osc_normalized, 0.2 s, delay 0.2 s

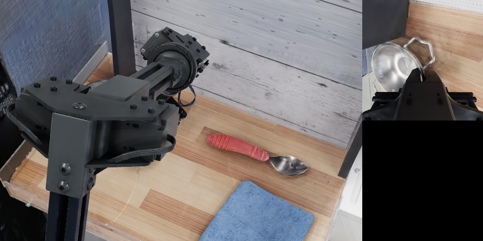R 377 141 24, -9 45 -89, 17 -87 -46, 6. Camera 0 -115 626, 53 26 -81, 44 -90 0

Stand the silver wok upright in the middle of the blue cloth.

[-0.003, -0.008, 0.131, 0.003, 0.008, -0.005, 1.00]
